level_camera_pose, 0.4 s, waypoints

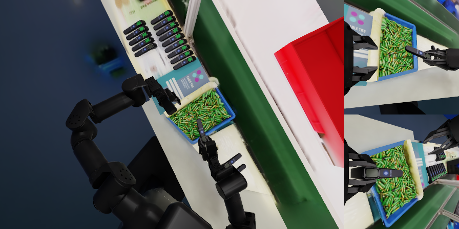R 175 1092 -84, -15 75 64, 97 -1 24, 33. L 14 1058 100, 47 83 -32, -77 20 -60, 45. Camera 1215, 0 100 5, 100 0 0
R544773229485575564597499524033 L503765275547583468423520440045

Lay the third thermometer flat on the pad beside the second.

R551774221504576565600501494000 L501763279547583469423521439046
